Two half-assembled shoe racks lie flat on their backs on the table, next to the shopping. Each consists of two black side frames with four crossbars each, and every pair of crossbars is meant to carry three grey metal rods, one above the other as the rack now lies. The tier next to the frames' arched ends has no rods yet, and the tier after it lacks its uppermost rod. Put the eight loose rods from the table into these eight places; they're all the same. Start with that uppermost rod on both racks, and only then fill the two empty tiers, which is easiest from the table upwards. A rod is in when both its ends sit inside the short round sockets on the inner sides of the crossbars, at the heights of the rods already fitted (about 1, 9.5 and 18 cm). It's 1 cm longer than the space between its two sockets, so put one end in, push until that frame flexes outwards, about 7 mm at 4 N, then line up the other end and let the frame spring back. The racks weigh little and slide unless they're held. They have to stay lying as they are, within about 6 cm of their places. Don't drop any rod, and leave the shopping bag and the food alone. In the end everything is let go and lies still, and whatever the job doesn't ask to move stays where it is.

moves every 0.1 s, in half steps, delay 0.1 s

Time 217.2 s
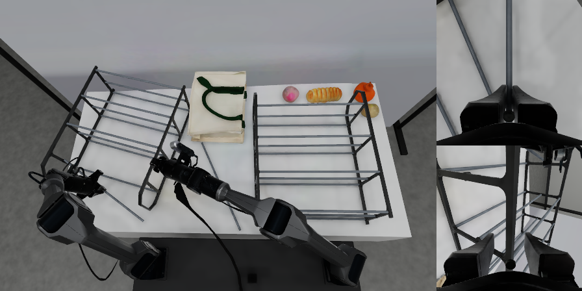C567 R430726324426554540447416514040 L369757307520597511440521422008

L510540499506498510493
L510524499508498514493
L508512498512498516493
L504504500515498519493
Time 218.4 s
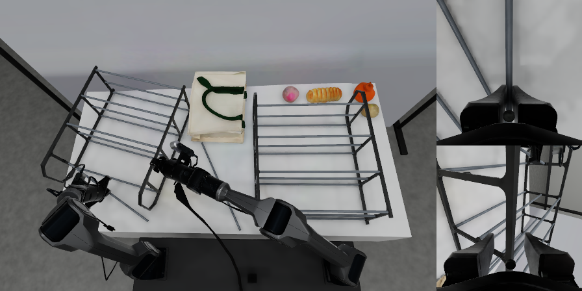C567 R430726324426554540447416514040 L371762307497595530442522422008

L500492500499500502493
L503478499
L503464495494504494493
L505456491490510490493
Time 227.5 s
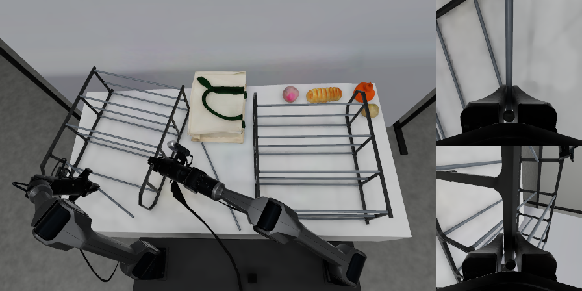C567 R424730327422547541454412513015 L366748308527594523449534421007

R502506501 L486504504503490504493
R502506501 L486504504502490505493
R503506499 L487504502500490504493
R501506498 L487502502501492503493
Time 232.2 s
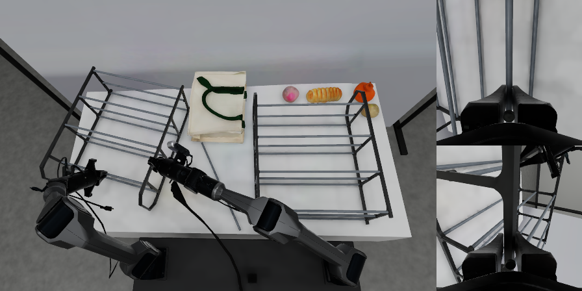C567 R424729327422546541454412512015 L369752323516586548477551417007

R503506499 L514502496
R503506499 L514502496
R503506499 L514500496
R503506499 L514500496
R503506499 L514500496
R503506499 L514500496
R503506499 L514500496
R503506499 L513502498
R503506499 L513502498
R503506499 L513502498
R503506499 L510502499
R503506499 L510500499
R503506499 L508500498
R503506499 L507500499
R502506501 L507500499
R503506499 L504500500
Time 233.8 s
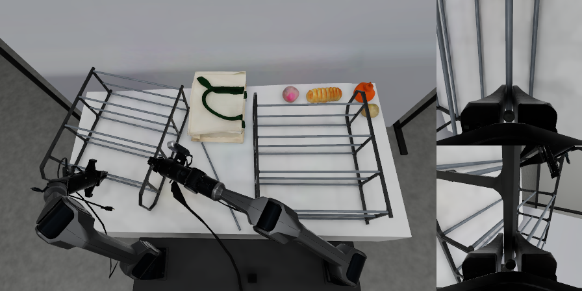C567 R424729327422546541454412511015 L370752323516586549478551417008

R503506499 L504500500
R503506499 L504500500
R503506499 L504500500
R503506499
R503506499 L503500499500502500493
R503506499 L499498497
R503506499
R503506499 L499496497500504500493
R502506501 L501496498
R502506501 L501494498
R503506499 L500494500
R502506501 L500494500
R502506501 L497496501
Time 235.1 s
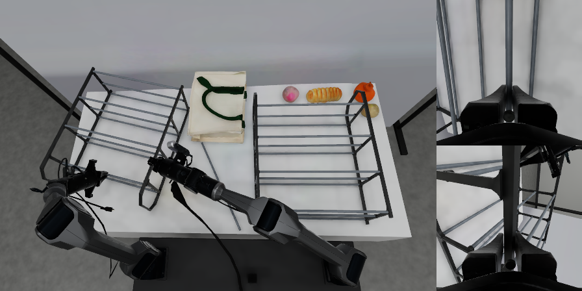C567 R424730327422547541454412511015 L370751322518586548478551417008

R503506499 L497496501
R503506499 L497496501
R503506499 L496496500
R502506501 L496496500
R502506501 L496498500
R503506499 L496498503
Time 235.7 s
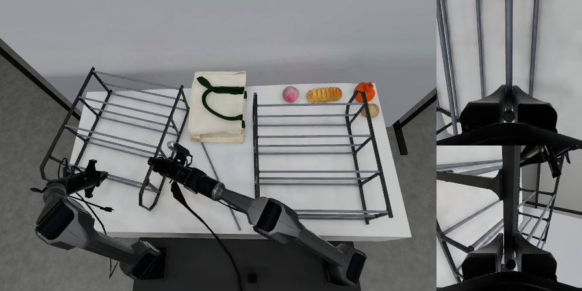C567 R424730327422547541454412511015 L371751322518586548478551417008

R503506499 L496498503
R502506501 L497498501
R502506501 L497498501
R503506499 L497498501
R502506501 L497500501
R502506501 L497500501
R503506499 L495498502
R503506499 L493498501
R502506501 L495500502
R502506501 L495500502
R502506501 L496502500
R502506501 L497504501
R502506501 L497504501
R503506499 L497506501
R503506499 L497506501
R502506501 L499508502
R502506501 L499508502
R502506501 L500506500
R502506501 L500506500
R503506499 L500508500
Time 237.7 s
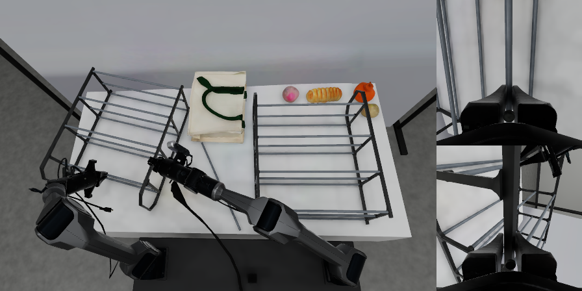C567 R424730327422547541454412511015 L370751322518586548478551417007

R503506499 L500506500
R502506501 L500506500
R502506501 L500506500
R503506499 L500506500
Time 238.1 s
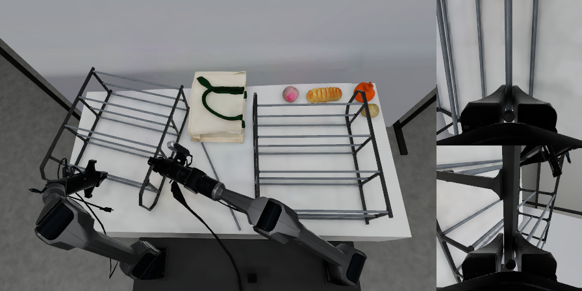C567 R424730327422547541454412511015 L370751322518586549477552417007

R503506499 L500504500
R502506501 L500504500
R502506501 L501504498
R503506499 L501504498
R503506499 L502504501
R502506501 L501504498
R502506501 L501504498
R502506501
R503506499
R502506501
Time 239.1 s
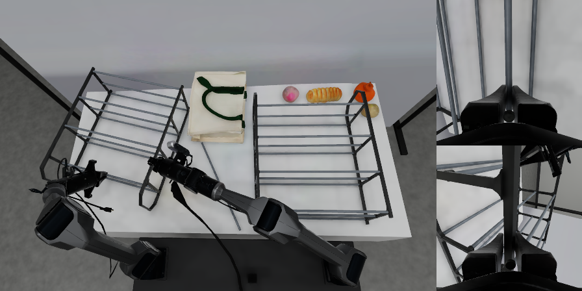C567 R424730327422547541454412511015 L370751322518586549477552418007

R502506501
R503506499 L503500499
R503506499 L504498502
R502506501 L504494502
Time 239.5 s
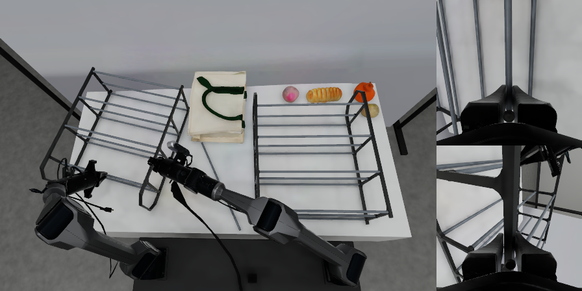C567 R424730327422547541454412511015 L370752322517586549476551418007

R502506501 L502494501
R502506501 L502494501
R503506499 L502492501
R503506499 L502490501
R502506501 L502490501500500496493
R502506501 L501490503
R503506499 L501490503
R503506499 L502490501
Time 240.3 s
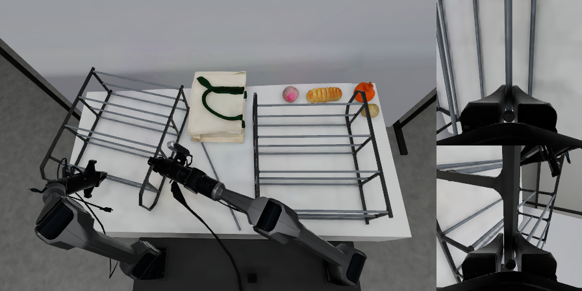C567 R424730327422547541454412511015 L369752322517586548476551417007

R502506501 L502490501
R502506501 L502492501
R503506499 L502492501
R503506499 L502492501
R502506501 L502494501
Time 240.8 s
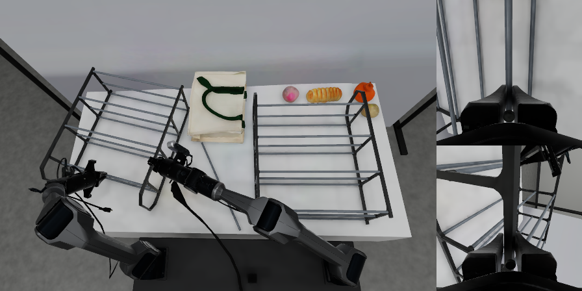C567 R424730327422547541454412511015 L369751322518586548477551417007

R502506501 L502496501
R502506501
R502506501
R503506499
R503506499
R502506501 L502498501
R502506501 L503498504
R502506501 L503498504500498500493
R502506501 L503500504
R502506501 L503500504
R502506501 L503500504
R502504501 L503500504
R502506501 L503500504
R502506501 L503500504
R503506499 L503500504
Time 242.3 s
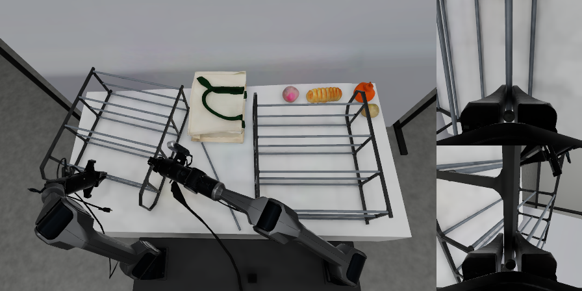C567 R424730327422547541454412511015 L370751322519586548478551417007

R502504501
R503506499
R501506498 L495500502
R501506498 L495500502
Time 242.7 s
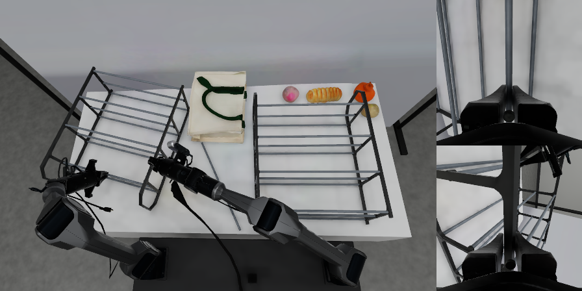C567 R424730327422547541454412511015 L371751322520586548477551417007

R501504498 L496500500
R503504499 L496500500
R503506499
R501506498
R501504498
R501498498 L498500499
R501492498
R501494498498502499540
R501494498498502499540
R500490500494504503535
R493474501490508515515
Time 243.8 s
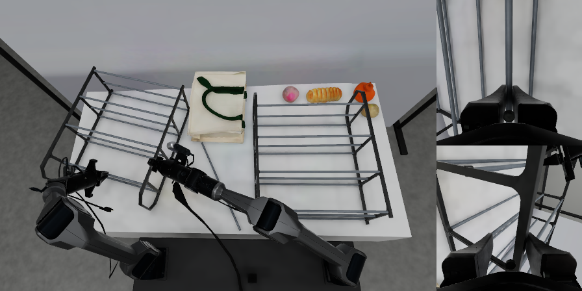C567 R426734327426553541445417507055 L371751322520586548477551417007

R490462501489508519500
R487460502489508519500
R490462501489508519500
R490464501490508518500
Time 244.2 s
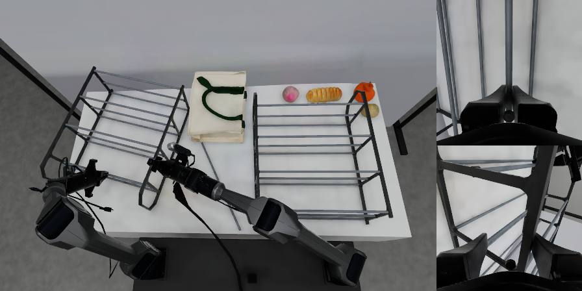C567 R426735327426553541446417509058 L371751322520586548477551417007

R491456500495504513500 L501500498500498500518
R491448500499502511500 L501500498500498500518
R500446496502500505500 L500486491500498500513
R507442492 L505476482
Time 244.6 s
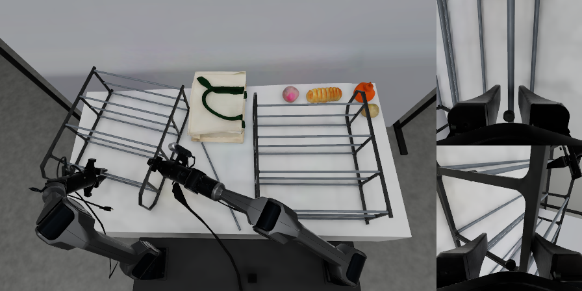C567 R426735327426554540447416513058 L369749323516585549477552418024

R515438490503500504500 L525460479495506497500
R518432487503498504500 L544450478491512495500
R522426489501500503500 L580440482486522497500
R526422489501500503500 L610434490482530499500
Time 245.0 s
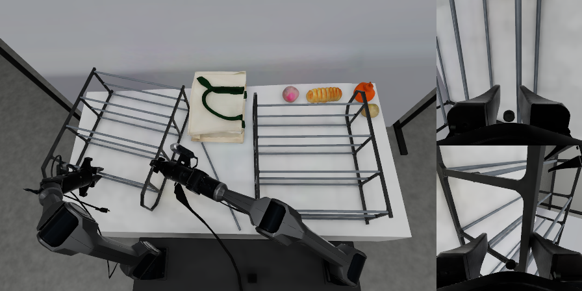C567 R430733324428558539443419515058 L372740321515586549472551419024

R544420503496504500500 L636428492479534505500
R560418519491508500500 L649428490478534506500
R590422549479514500500 L653428487478534506500
R614426571470520502500 L651430486481532506500
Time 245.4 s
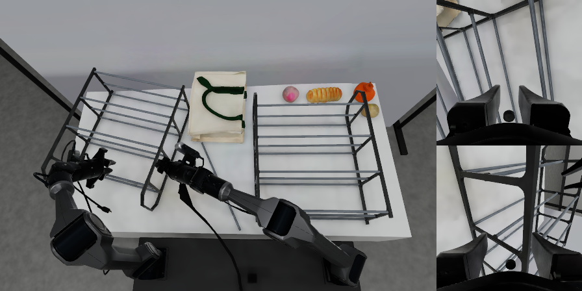C567 R439728324433565536439425523058 L393725323518590540453544423024

R634424575466524504494 L651438486483530507500
R644420567465526506494 L650440488486530508500
R648412542479526505493 L644462487487528511500
R649408519495526502500 L635482487487526511500
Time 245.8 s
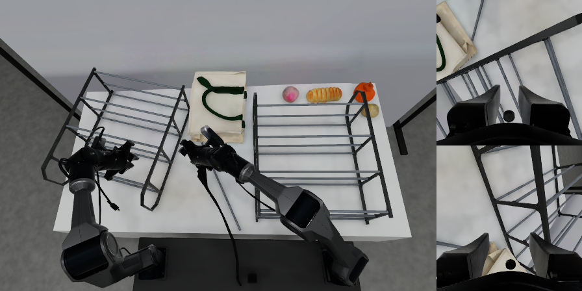C567 R460724332440574529441434546052 L416715323521592532439538430024

R650406504509528500495 L628518486480526512500
R652408501515530501500 L626544486477526513500
R654408506518532505494 L621578486474524515500
R654406513520534509500 L619600487470522518500
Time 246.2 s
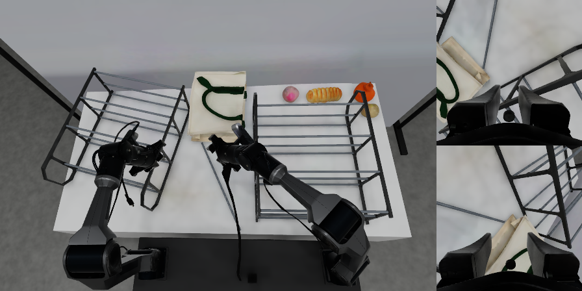C567 R489715330449578536446438557045 L442717322520596521425529441024

R654406513524534511495 L616618488473520520500
R654406511527536513500 L612626486475520521500
R651408507530534512500 L610626487481520522500
R647410505533534511500 L607626488483518523500
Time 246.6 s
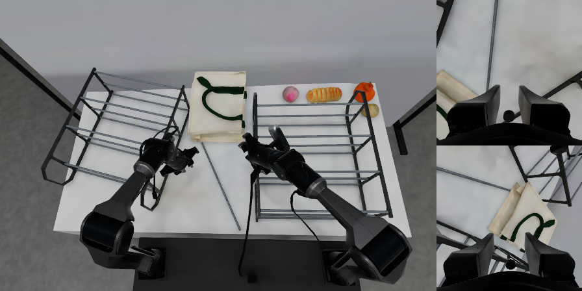C567 R514706329456575550457434562041 L462735321513599506415514449024

R630416504533530511500 L603622490490518522500
R611424506531528510500 L602620492494516519500
R578432508527520510500 L578612490498512517500
R556440510525514509500 L555604491498510512500
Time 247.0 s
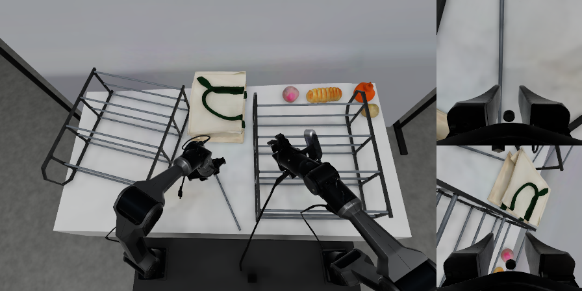C567 R533700327464569563467427561041 L479754319504600501410504458024

R530448512520508509500 L526580494500504509500
R517454511519504508500 L508562498499502506500
R507456513515502506500 L499538497499500506500
R503456511515502506500 L494524494499500506500
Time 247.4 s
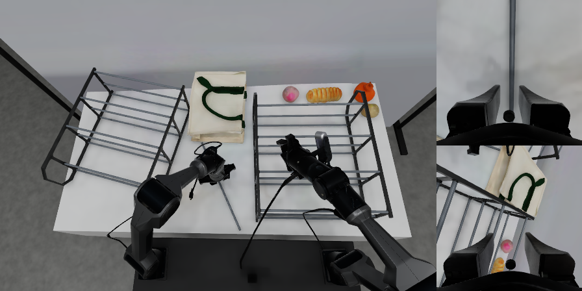C567 R537699327465567565470426560041 L483763319503600501409503459024

R502456513515502506500 L492514493499500506500
R502456513515502506500 L492512493497502505500
R500460512513502505500 L491512491496502507500
R501470510510502503500 L491512491496502507500
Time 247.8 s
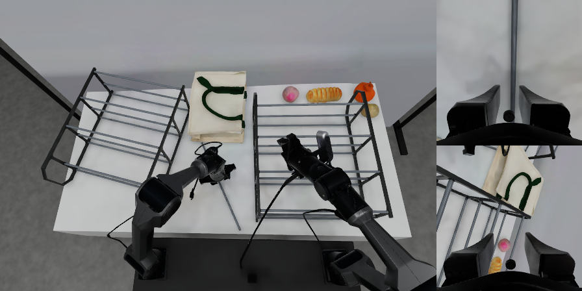C567 R537696328464564568471423557041 L484764319503600502409504459024

R502482505505502503500 L491510491497500505500
R501494503 L494508494
L496504495
L496504495
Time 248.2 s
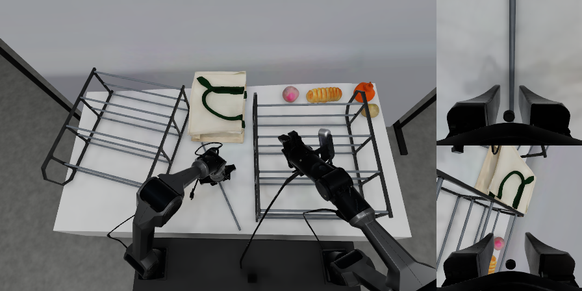C567 R537694329464562570473421555041 L483765319502600502409502459024

L497502496
L497502496
L497502496
hold
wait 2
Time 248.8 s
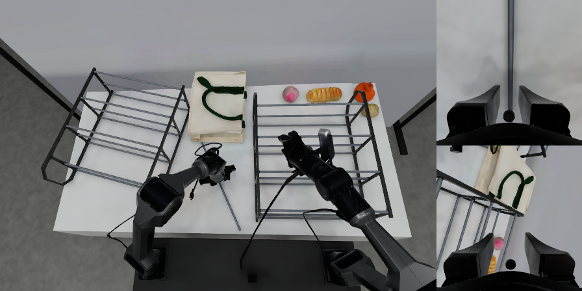C567 R537694329464562570473421555040 L483765318501600501409502459024

hold
L500512500
L501524498
L503532499
L504534502
L506526506
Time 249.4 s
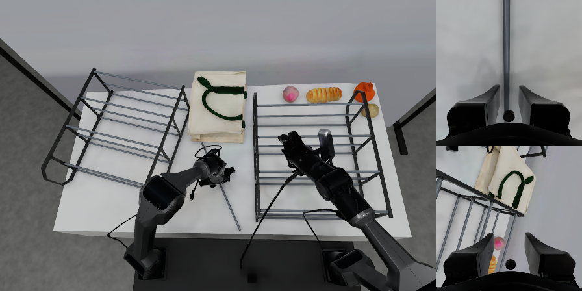C567 R537694329464562570473421555040 L482770317500600499409499459024

L505520507
L503514506
L503510506
L503506506
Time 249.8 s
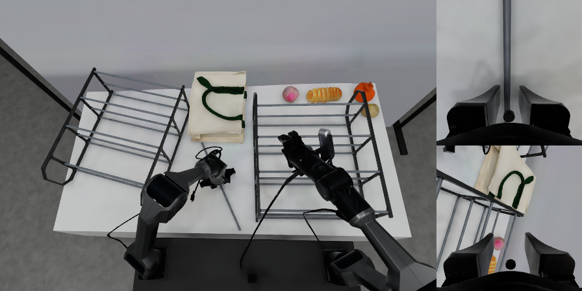C567 R537694329464562570473421555040 L482773317500600500409500459024

L503504506
L503504506503500499476
L503504506503500499476
L501504503501500498489
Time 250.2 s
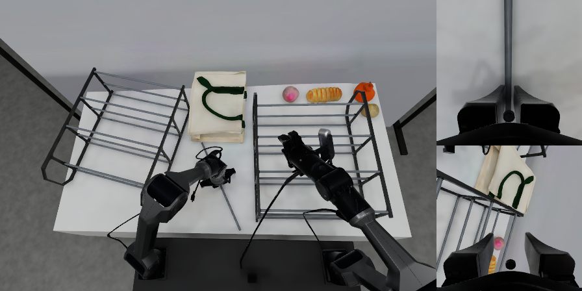C567 R537694329464562570473421555040 L483773318500600500409501459007

L500502504501500498493
L501504503500500500493
L501502503500500500493
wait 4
L504488497
L507472492
L509450487
L511428483
L509392484504500497493
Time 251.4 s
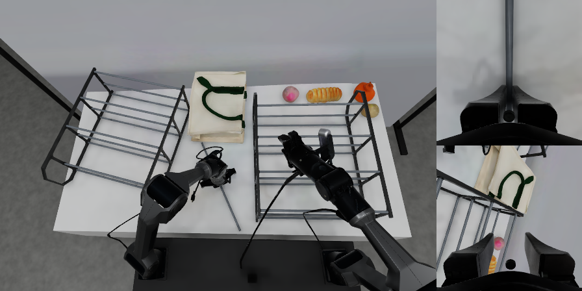C567 R537694329464562570473421555040 L483769317500600500408500460007

L504368489
L485350490514504499493
L467342489522508501493
L440346493536508501493
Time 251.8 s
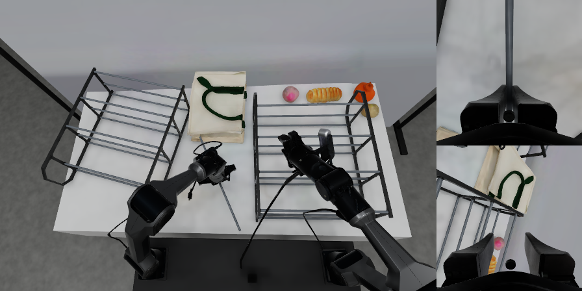C567 R537694329464562570473421555040 L482749316501600507408504462007

L415356493541506504493
L397370505538492500493
L385380519535478494493
R486504501498496499500 L373396536526458487493
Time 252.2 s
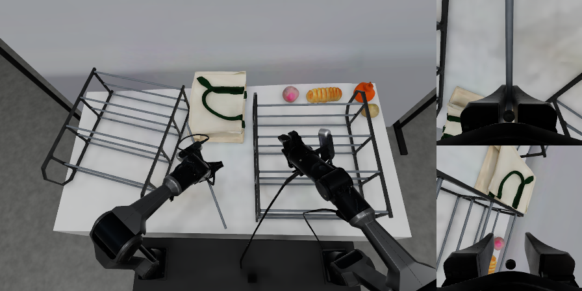C567 R537694329464562570473421555040 L469727318501596528408512463007

R469508503496492500500 L368408542518446480493
R439516508490486497500 L363420542514436474493
R412522507488480498500 L364424540514430466493
R383532507481472497500 L364432540516426463493
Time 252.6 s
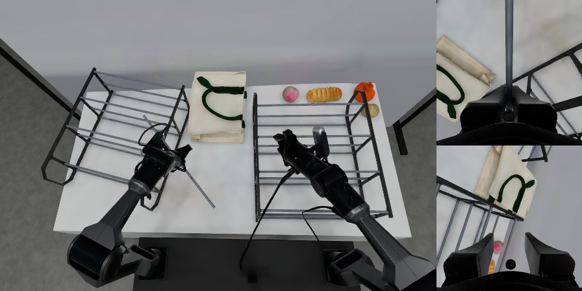C567 R530695331461564566469423556040 L445716326500593536429525435007

R363540505480468496500 L362440541517424461493
R349546505480466496500 L360454540517424461493
R343546504481466497500 L360462544519424460493
R342546501485466499500 L359474546521426461493
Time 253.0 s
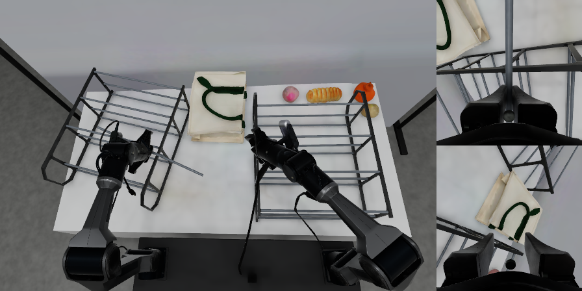C567 R507702333452570552457429556040 L421710332501591542469540414007

R343546499488466498500 L358484548521428461493
R343546499487466502500 L357496545522434469493
R342546501485466506500 L357502545522440476493
R345544493494468506500 L371514541521454486493
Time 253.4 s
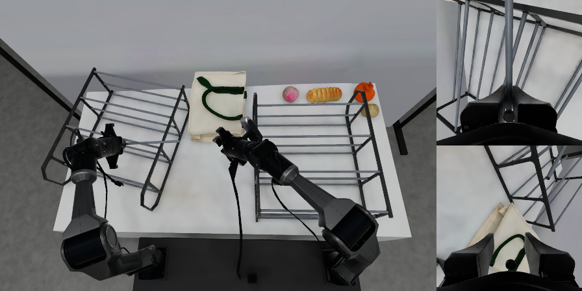C567 R481710335443573539449432552040 L396713339499587549512549414007

R346542482504468505500 L383522539519466494493
R347536460521470503500 L413528530514478499493
R349530447535472503500 L435532524511488501493
R359520441542476507500 L459522516508494502493
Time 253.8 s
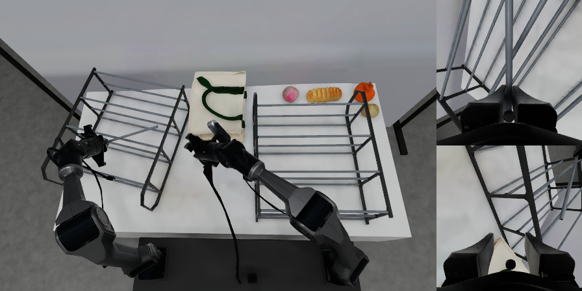C567 R456718331436569533442428538040 L380722343494585552528552419008

R368514442543478510500 L474514513508498502493
R391518461532484513500 L486500508508500502493
R410522481524490515500 L494490506506500501493
R440522501514496512500 L498486504
